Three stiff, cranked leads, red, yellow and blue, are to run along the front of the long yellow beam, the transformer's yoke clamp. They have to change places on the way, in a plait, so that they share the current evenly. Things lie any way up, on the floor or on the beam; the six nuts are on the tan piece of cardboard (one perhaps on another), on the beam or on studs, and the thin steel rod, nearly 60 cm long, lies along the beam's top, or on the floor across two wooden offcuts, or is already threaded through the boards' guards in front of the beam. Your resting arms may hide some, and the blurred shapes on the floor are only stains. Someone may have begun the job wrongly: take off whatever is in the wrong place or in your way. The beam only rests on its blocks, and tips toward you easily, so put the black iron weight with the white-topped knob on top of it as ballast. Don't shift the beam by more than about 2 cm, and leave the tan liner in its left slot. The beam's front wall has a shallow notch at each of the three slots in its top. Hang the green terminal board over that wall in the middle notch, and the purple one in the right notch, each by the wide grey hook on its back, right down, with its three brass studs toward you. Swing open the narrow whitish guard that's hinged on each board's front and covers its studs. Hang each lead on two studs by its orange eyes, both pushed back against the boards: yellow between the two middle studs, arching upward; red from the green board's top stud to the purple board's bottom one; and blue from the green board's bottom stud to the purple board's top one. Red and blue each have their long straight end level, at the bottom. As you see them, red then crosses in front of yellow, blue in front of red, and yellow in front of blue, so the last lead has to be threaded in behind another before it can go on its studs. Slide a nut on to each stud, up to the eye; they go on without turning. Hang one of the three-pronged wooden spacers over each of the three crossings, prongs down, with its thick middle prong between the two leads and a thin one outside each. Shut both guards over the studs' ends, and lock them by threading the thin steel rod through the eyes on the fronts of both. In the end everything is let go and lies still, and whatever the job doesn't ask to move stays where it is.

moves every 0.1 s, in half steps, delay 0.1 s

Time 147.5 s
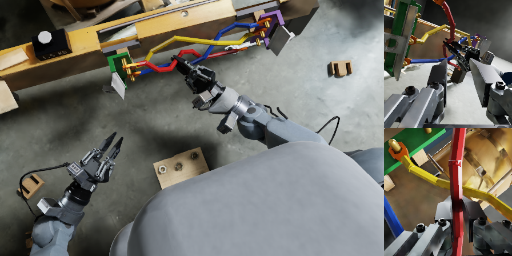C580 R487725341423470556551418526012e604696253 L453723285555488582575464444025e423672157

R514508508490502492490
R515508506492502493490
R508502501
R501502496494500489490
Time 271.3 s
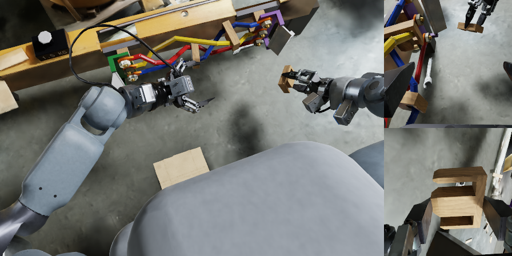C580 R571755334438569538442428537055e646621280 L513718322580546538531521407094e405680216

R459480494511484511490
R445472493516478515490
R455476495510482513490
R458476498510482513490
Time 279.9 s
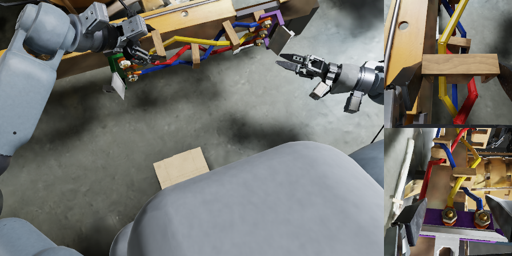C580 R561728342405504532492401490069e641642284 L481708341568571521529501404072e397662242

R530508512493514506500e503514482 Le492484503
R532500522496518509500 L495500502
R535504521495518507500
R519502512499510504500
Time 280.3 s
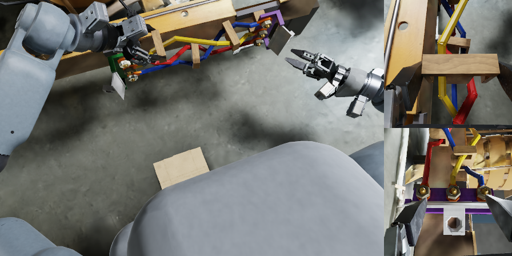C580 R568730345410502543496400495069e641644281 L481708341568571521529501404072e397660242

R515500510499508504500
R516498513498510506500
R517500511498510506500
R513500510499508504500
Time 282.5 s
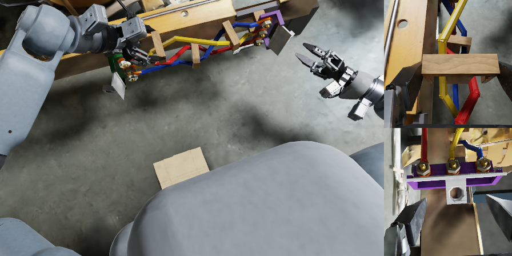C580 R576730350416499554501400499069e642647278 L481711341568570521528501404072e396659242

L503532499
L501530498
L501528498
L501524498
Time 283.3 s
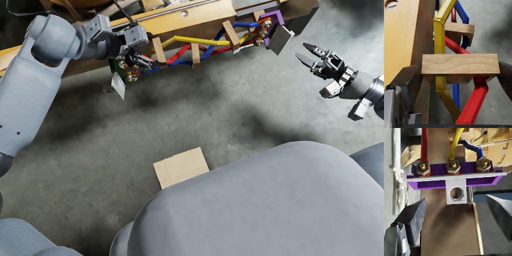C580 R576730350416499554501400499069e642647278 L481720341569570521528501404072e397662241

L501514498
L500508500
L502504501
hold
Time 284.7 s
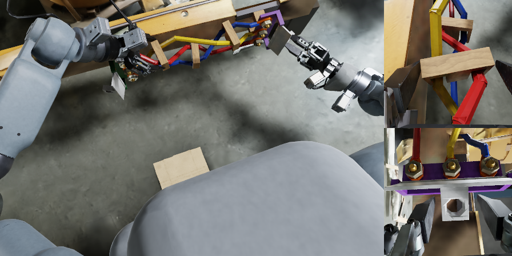C580 R566729356420499560500400498051e641648278 L478720340569570520528500404080e396662240

R477502478497516501500 L471460482510496506500
R475502481500524500500 L470460462518494514500
R461502478497526501500e503514475 L474462451527492519500
R455502484497526501500e499524476 L491470447531492519500
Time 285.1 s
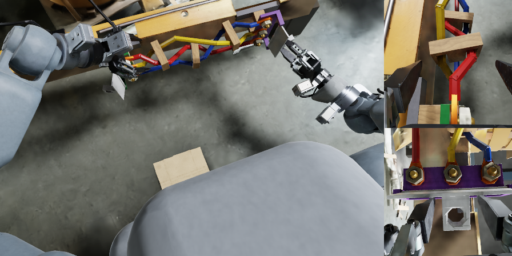C580 R562730353430499572499400498051e642648276 L470713336562572530532511406080e390657229

R458498496499526502500 L501476440531494519500
R459498505499526502500 L498476441530494521500
R465498512499526502500 L498480445532494522500
R472496517499524504500 L496484447532496522500
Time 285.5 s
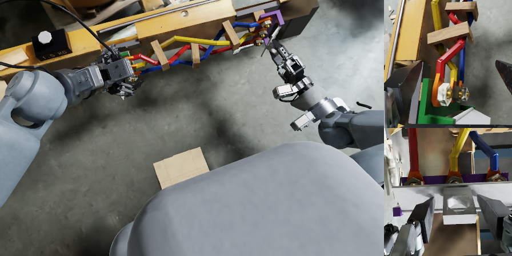C580 R555730354446499584499400499051e641653272 L466708327548572551534538414080e385651211

R480496518499516502500 L494494450531498519500
R486496518500510500500 L493500454532500517500
R495496513 L489508457532502517500
R497496507 L485514462529502518500
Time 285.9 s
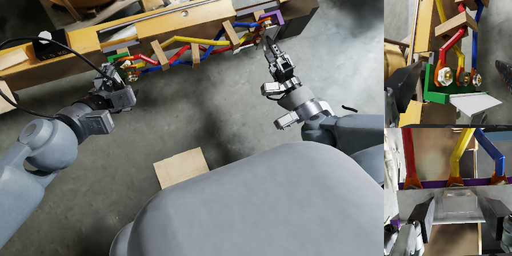C580 R552730356455500589499400499051e639658271 L463706320536562569529563428080e384643196

R499496508 L482520465530504516500
R499496508 L481520467531506515500
R499496508 L476526464531506515500
R499496508e499506491 L472528467531508515500
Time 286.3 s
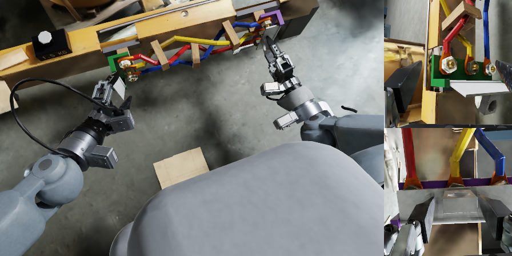C580 R552730356455500589499400500051e639658271 L459707315532547583518583446080e384636188

R499496508e499506491 L469532466529512514500
R499496508 L465532469528514511500
R499496508 L459536473529518509500
R499496508 L456540476529520509500
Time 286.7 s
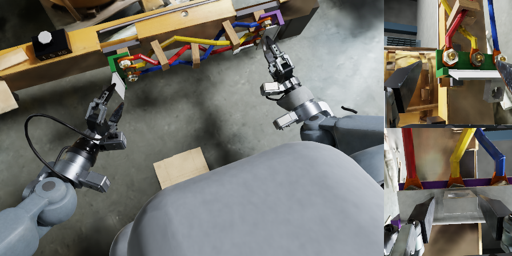C580 R552730356455500589500400500051e639659270 L454710309538528588506594467080e384634185

R499496508 L450552486526520506500
R499496508 L448558494525524503500
R499496508 L446562506519522501500
R499496508 L447556513514518502500
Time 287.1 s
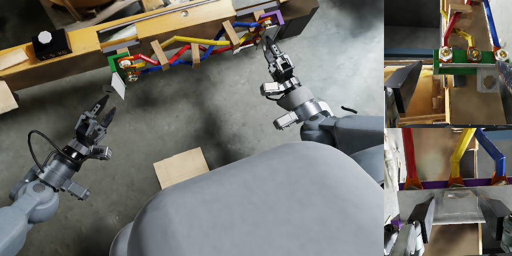C580 R552730356455500589500400500051e639659270 L448718307553511584500599486080e385641187

R499496508 L458544513511514500500e515558521
R499496508 L470528510506506502500e511536509
R499496508 L473522508506504502500
R499496508 L482518508507508499500
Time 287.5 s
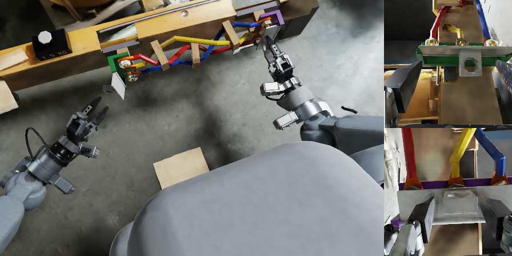C580 R552730356455500589500400500051e639659270 L442725308561506579499600493080e387651191

R499496508e499506491 L478520511505508498500
R499496508e500506489 L480516507504506500500
R501496509 L483514506504504501500
R501494509 L487514506504504501500
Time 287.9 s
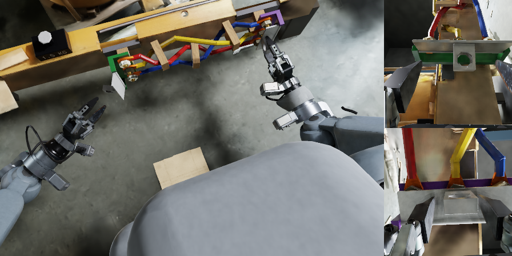C580 R552730356455500589500400500051e639659268 L440728309566502575500600498080e389656195

R501494509 L487514506504504500500
R501494509 L488514504503506499500
R501494509 L490510503
R501494509 L491504505
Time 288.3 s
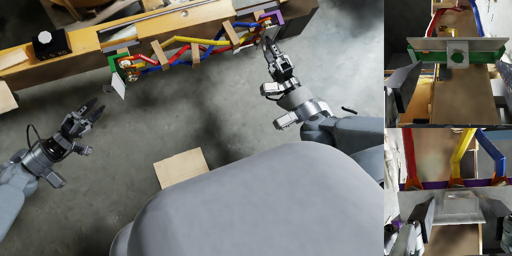C580 R552730356455500589500400500051e639660268 L438730309569500573501600500080e390660198

R501494509
R501496509
R501496509
R501494509
R501494509
R501494509
R501494509
R501496509
R501496509
R501494509
R501494509
R511496483 L517500516502500501470
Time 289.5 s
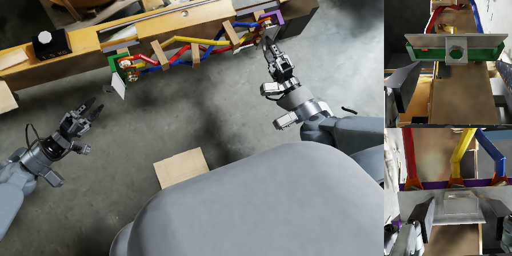C580 R552730356455500589500400500051e639659268 L437730310569500573500600500080e391660199

R522498455 L534500533502500501470
R531504435 L547496543502498501478
R530504430494500498500 L548492547502496501494
R515478441484498498500 L537492526503488499500
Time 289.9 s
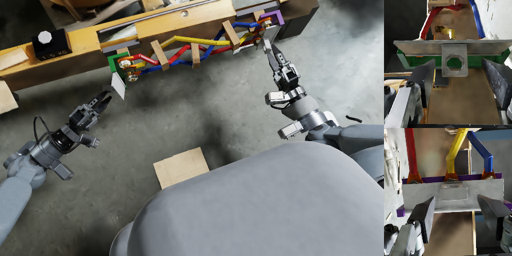C580 R556729348456499590500400499051e641655267 L444731316568501573499600500052e392663200

R497452454477496497500 L527492509503480499500
R484438464477494497500 L521502491498480499500
R473438476470492499500 L526498493499478497500
R465438490462492498500 L529496499501472498500
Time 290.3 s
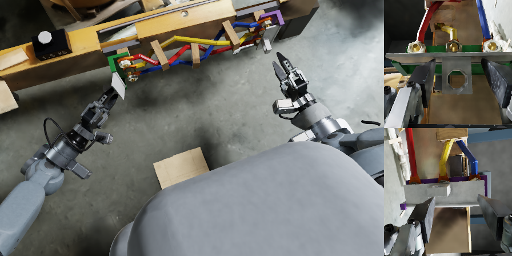C580 R557721339454514588497401515051e646638271 L448731318557500582499600501051e393664197

R452444511462492498500 L538496502501472498500
R445456525462492498500 L541494506499472497500
R446466538465492497500 L534494512500470496500
R445468547467490497500 L531494515500470496500
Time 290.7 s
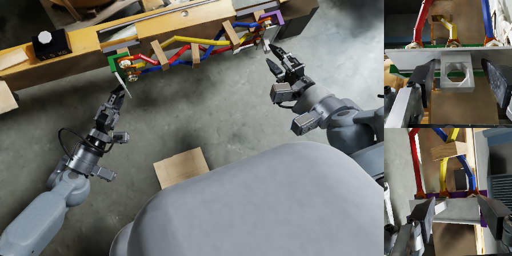C580 R549715342451541577493410543051e646617279 L453731320538500592498600501051e396667193

R446472549467492497500 L525494519501472498500
R446470554467492497500 L520494521501472498500
R446468554467492497500e504526495 L511494522501472496500
R449468562467494497500 L507494520501474496500
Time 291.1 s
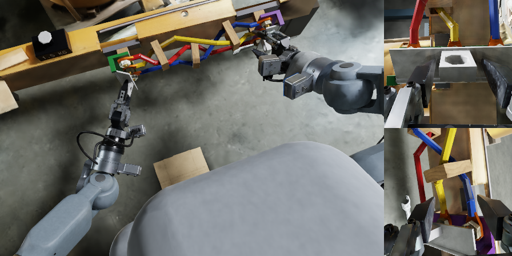C580 R539713349449562559488426566051e646614279 L456731324518499598499600501051e402674191

R453470563467494497500 L501496518501482498500
R453470567468496498500 L499496519498488499500e530524490
R455470570468498498500e442672543 L493496512498492499500e520516487
R452470567466498499500e418638575 L491496505
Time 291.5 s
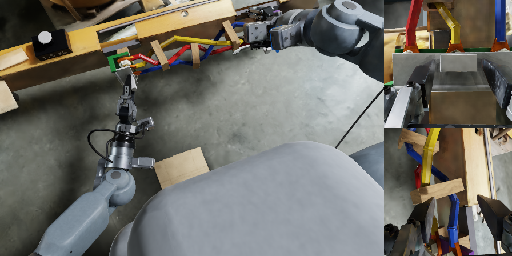C580 R529710357449577537481448583051e642637281 L458731327507500600499600500051e408680191

R453470567464496498500 L492496503
R455478564465496497500 L492496503
R459482559467498495500 L492496503
R467486549471498497500 L492496503
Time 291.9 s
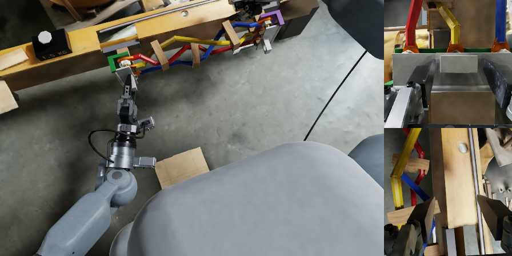C580 R519706367449585513476471593051e625656298 L458731327507500600500600500051e409681190

R475490542475498497500 L492496503e512506487
R490496526486500497500e474468543 L494496504e514508486
R490498520490500498500e486460535 L492496503
R497502518489498496500 L494496504
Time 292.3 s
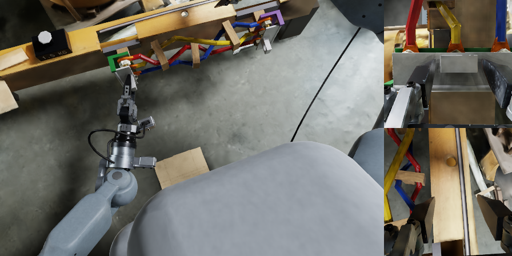C580 R513703373449586499474485595051e613655310 L457731327506500600500600500051e410682188

R491500518488498497500 L495496502
R491498516490500498500 L495498502
R494500515491500496500e484464528 L495498502
R493500512491500496500e486456529 L495496502e513506488
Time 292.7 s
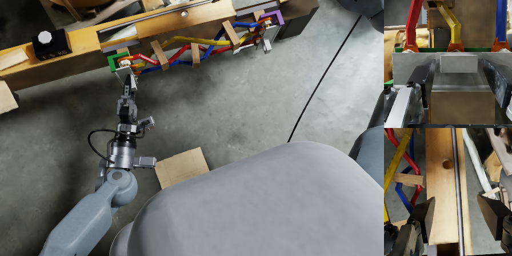C580 R511703375450586492473493596051e609652315 L457731327506500600500600500051e411682188

R500502515491500494500 L495496502e514508486
R499502513493500497500 L494498504
R499502508 L494498504
R503502503e502482505 L497498503
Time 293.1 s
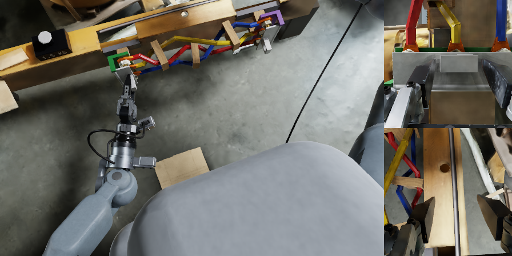C580 R509702377452587487472498596051e606646320 L457731327506500600500600500051e412683186

Re505482504 L497498503
R507502503 L495498502
R504502501 L495498502
L497498503
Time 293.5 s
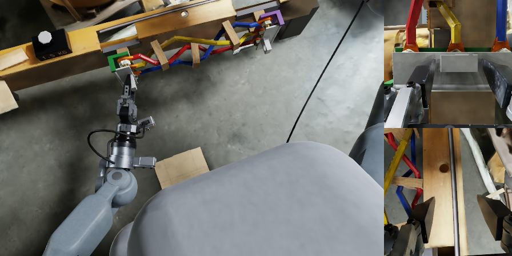C580 R509702377452587487472499596051e606645320 L457731327506500600500600500051e412683186

L495498502
L495498502
L495498502
L495498502
L495498502
L497498503
L497498503
R488522497500500500470 L496498483
R478542495500498500470 L497498464
R470556490498498499478 L502504451
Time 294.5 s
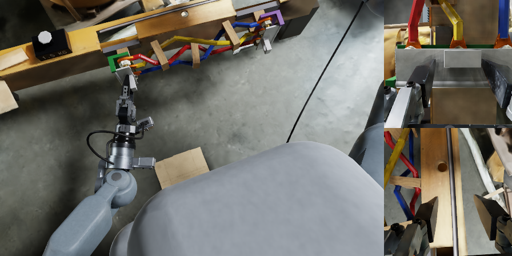C580 R508705378452587487472498596035e605645320 L456730325505499600500600501051e412682185

R473550491500500500493e489500506 L511508452
R479540494e493492506 L508506460e507490466
R491530496 L508504464e509492467
R491520496 L507506466
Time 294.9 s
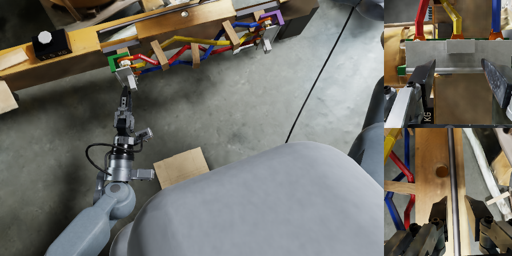C580 R504714376452587487472499596021e603646321 L455730318505499600499600501051e411679180

R489514496 L509504471
R491514496 L508504475
R493512497e497488507 L506502479
R494510498e500484506 L507504483
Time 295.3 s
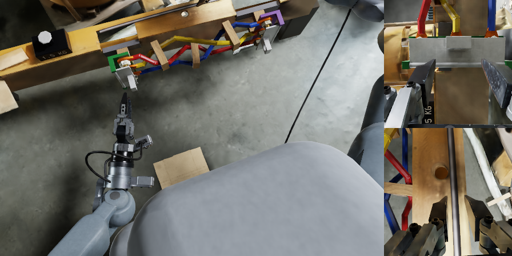C580 R502716376452587487472499596021e602647321 L455730313505499600500600501051e412678177

R498510499 L506504490e513502484
R494510500 L507504492e515504484
R493512497 L509504495
R493508497 L510504496
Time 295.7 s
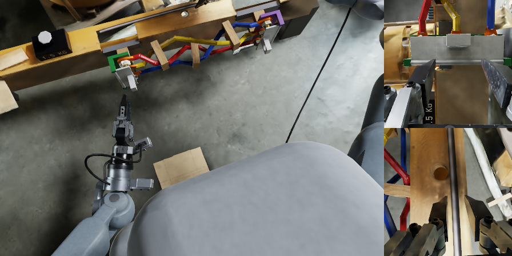C580 R502718376452587487472498596021e602645322 L455730312505499600500600501051e413678175

R496504499 L510504496
R496504499 L510504496
R499504497 L506504496
R499504497 L505502498
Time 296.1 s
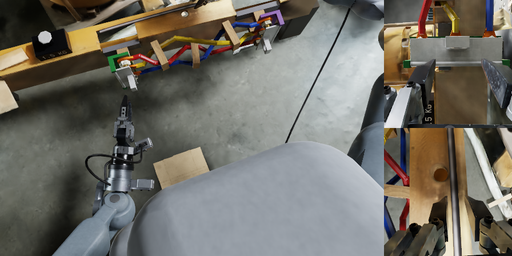C580 R501718376452587487472498596021e602645322 L456730312505499600500600501051e413678174

R499504497
R499504497
R499504497
R499504497
R499504497
R499504497
R499504497
R499504497
R499504497498500499480
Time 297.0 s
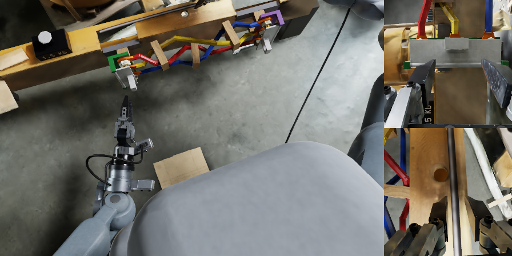C580 R501718376452587487472498596021e602645322 L456730312505500600500600500051e413678174

R499504497498500499480
R500504500500500500487
R502502501500500500491
R502502501500500500491
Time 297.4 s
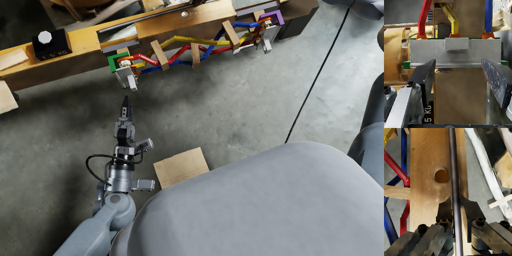C580 R501718375452587487472499596010e601645322 L456730312506500600500600500051e413678174

R502502501500500500491
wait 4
R500480500
R500460500
R500442500
R496434505
R494452504
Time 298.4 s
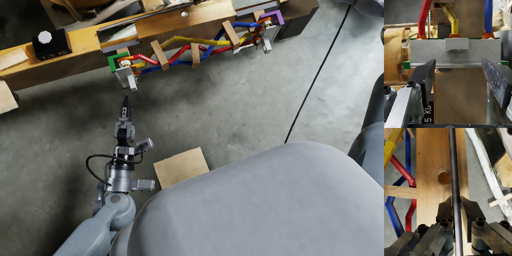C580 R502713375453587486472500596010e602643323 L456731312506500600500600500051e413678174

R494472504e505482504
R497486501e504486501
R499490504
R497490501
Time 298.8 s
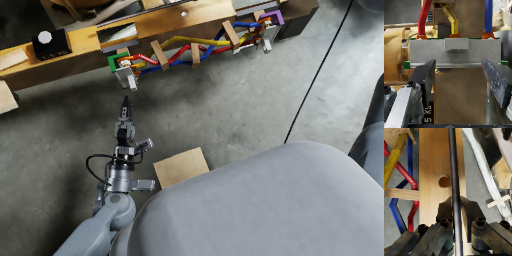C580 R501710375452587486472500596010e602641323 L456731312506500600500600500051e413678174

R497488501
R497490503
R497492503
R499496502
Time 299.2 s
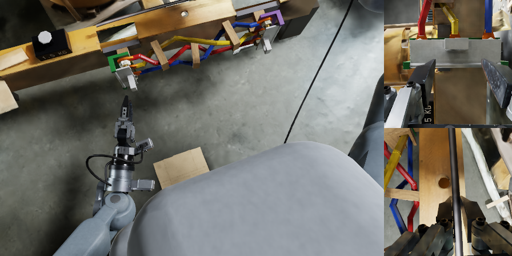C580 R501709375452587487472499596010e603641323 L456731312506500600500600500051e413678174

hold
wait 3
R497494475511498504491 L501494492494504489500
R493488452522498509491 L504490484487508478500
R492484428527496509491 L503482482484512474500
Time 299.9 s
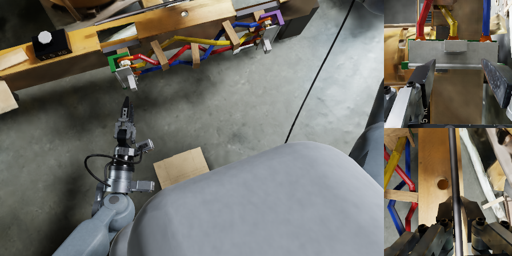C580 R501708374450586492472493596010e607641321 L457731311508503600506600497051e411675174

R487482419529494509491 L506478481483512472500
R487482419530494510491 L506476481482512469500
R490484418530494510491 L507478481482512469500
R490484418530494510491 L506478481483512472500
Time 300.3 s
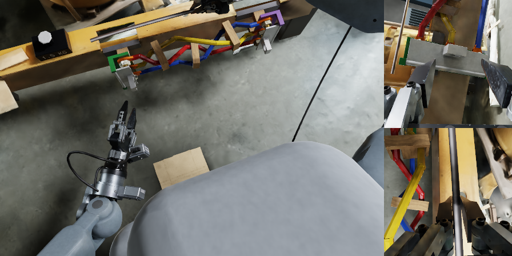C580 R499704361444582509472471592010e620641311 L459728306518513597526595482051e404665172

R488482418529494509491 L506478481483512472500
R490484418529496509491 L506478481482514469500
R488484418530496510491 L506478481482514469500
R487492419532494511491 L503480482483512472500
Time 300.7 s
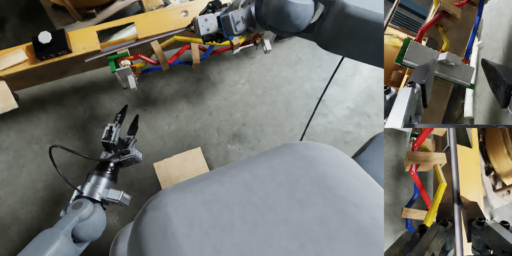C580 R497700348438574526474450582010e630639302 L461724302531521593544583467051e397655172

R485498419532494511491 L506480481483512472500
R484510422532494511491 L506480481483512472500
R480516427534494512491 L503480482483512472500
R480530436532496511491 L502480484483512472500
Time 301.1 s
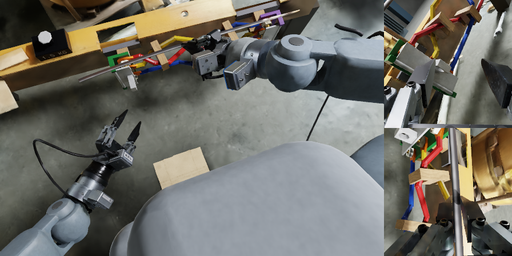C580 R494698336432559542477427565010e635640295 L463721297544524586557566452051e391645174

R477536439530496512491 L502482484483514472500
R475544449530496512491 L502482484483514472500
R476552458530496510491 L498484484483512474500
R477562467532496511491 L499484482483512474500
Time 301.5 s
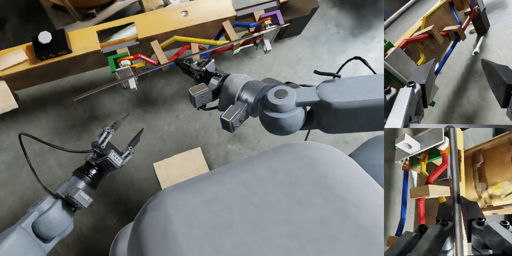C580 R489703328426541553483412544010e633649293 L465717293558523578565545438051e388639176

R474566472532496511491e470586473 L499486482482512471500
R475574477533498509491e466592462 L496494490489506485500
R474572483534500512491 L491502501
R477566487532500511491 L495502502e505504493
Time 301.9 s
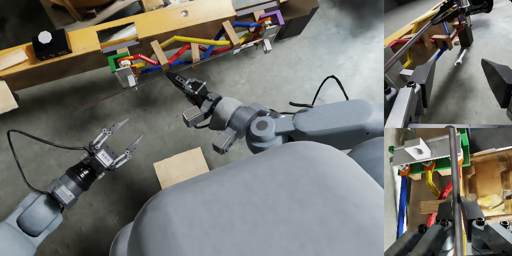C580 R483713324422519559491402520010e626664289 L465715290566521572566529431051e387636177

R482560486526498506491 L497502503
R484548487522498505491e474554457 L495502502
R489526491514498503491e487538456 L497502503
R495522496509500504491 L496502500
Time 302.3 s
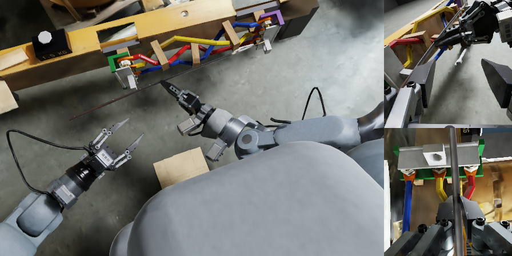C580 R479723322420505560496400503010e619677283 L465715290566521572566529431051e388636176

R493514497511500504491 L497502501
R489516491511498504491
R491512490511498504491e488528461
R493512491509500504491e490528455
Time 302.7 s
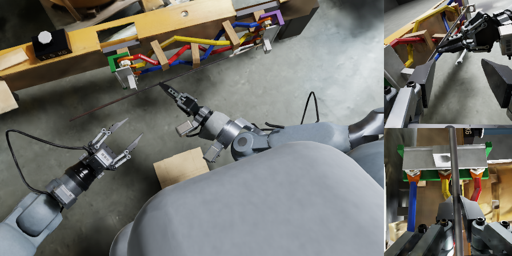C580 R478726321420498560498400495010e616681279 L465715290566521572566529431051e388636176

R495514496507502503491
R493512495509500504491
R492508493507498503491
R497504492e495512474
